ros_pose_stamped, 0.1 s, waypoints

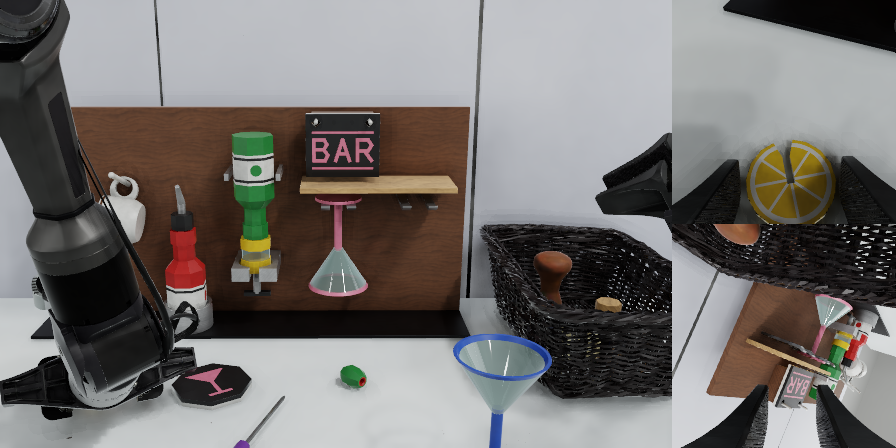R 451 -250 200, 61 68 -41, -79 49 -37, 27. L 426 250 13, 75 32 -58, 39 -92 -1, 52. Camera -185 29 355, 96 -2 -28, -2 -100 0
right_pose: {position: {x: 0.4511, y: -0.2504, z: 0.1999}, orientation: {x: -0.493, y: 0.679, z: 0.115, w: 0.533}}
right_gripper: {position: 0.0267}
left_pose: {position: {x: 0.4263, y: 0.2503, z: 0.0130}, orientation: {x: -0.871, y: -0.174, z: -0.450, w: 0.096}}
left_gripper: {position: 0.0523}

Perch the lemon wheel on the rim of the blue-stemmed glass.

right_pose: {position: {x: 0.4514, y: -0.2507, z: 0.2004}, orientation: {x: -0.493, y: 0.679, z: 0.115, w: 0.532}}
right_gripper: {position: 0.0275}
left_pose: {position: {x: 0.4267, y: 0.2501, z: 0.0136}, orientation: {x: -0.869, y: -0.175, z: -0.453, w: 0.097}}
left_gripper: {position: 0.0454}
